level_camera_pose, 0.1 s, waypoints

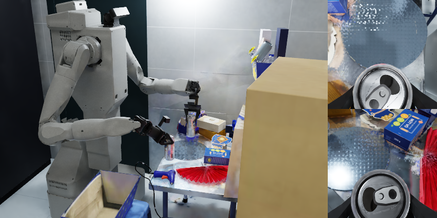R 28 749 1565, 73 59 34, 42 0 -91, 51. L 167 750 1860, -13 81 -57, -98 -1 22, 51. Camera 884, 0 34 94, 100 0 0
R507687641573559534542500409051 L542688715487581443402499522051

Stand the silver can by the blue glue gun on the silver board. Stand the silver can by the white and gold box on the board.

R507687641573559534542500409045 L542687715488581442402500521046
